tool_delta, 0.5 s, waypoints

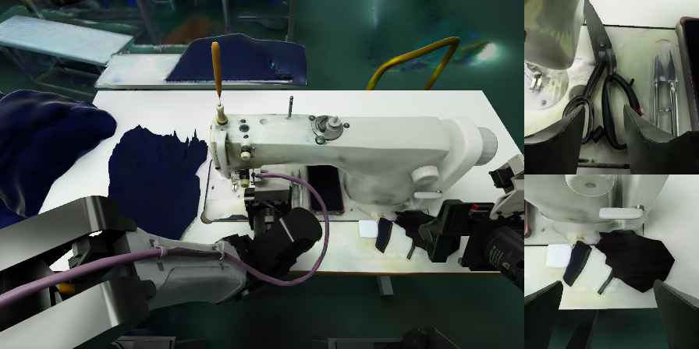R 317 422 148, 2 60 80, 100 -2 -1, 87. L 10 519 256, -2 31 95, 100 -3 4, 37. Camera 558, 0 86 52, 100 1 0

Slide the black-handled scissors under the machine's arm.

R500500500500500500500 L506500466500493501499
